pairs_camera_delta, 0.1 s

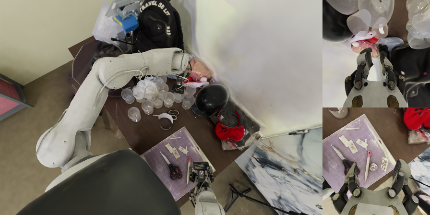R 205 324 816, 7 -39 92, 100 -1 -8, 100. L 130 -189 938, 25 12 96, -93 -23 27, 21. Camera 997, 0 -33 -95

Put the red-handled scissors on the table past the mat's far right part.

R: position x=-42 y=+14 z=+13 rotation rx=-3.9 ry=-4.0 rz=-9.7 grip=-5 | L: position x=-3 y=-1 z=+2 rotation rx=+0.3 ry=-0.7 rz=+0.0 grip=+1
